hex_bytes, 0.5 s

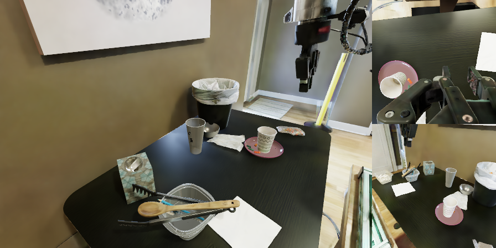R 340 155 510, 12 99 -6, -69 5 -72, 30. Camera 568, -2 46 89, 100 3 0

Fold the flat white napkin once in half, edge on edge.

778CF2C2269572D89CA86
